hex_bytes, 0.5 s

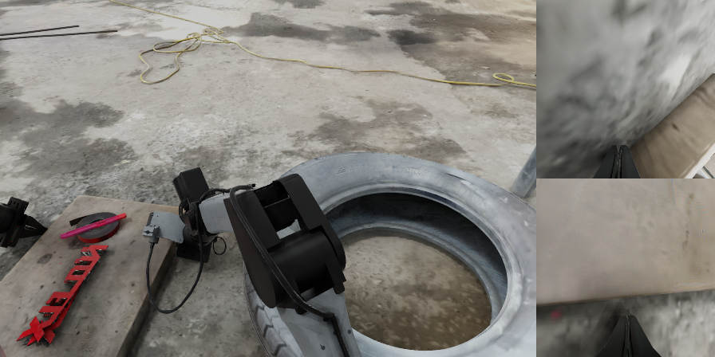R -176 621 597, -38 81 45, 12 -44 89, 1. L -512 624 645, 52 75 40, 30 -60 74, 3. Camera 630, 0 59 81, 100 0 0

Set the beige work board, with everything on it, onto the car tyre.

81682A7EF7E3810802FCB80C81F7F27FF81881DFAC
